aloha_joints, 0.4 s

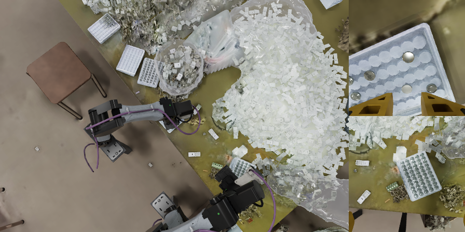R joints -13 76 99 -83 -7 -11, 276 -272 321, 51 1 -86, 1 -100 -1, 93. L joints -27 102 64 -49 0 -3, 284 84 38, 6 -3 -100, -42 -91 0, 20. Camera 136 -95 1357, 13 14 -98, 73 -69 0
[-0.475, 1.784, 1.119, -0.847, -0.002, -0.046, 0.22, -0.221, 1.331, 1.722, -1.441, -0.123, -0.195, 1.00]

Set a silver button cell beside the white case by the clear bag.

[-0.477, 1.815, 1.122, -0.852, -0.002, -0.046, 0.22, -0.221, 1.331, 1.722, -1.441, -0.123, -0.195, 1.00]
